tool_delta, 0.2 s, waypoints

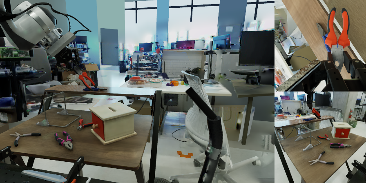R -303 122 921, 47 78 42, -62 63 -48, 25. Camera 373, 0 25 97, 100 0 0

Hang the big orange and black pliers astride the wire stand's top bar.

R480519443496490554475
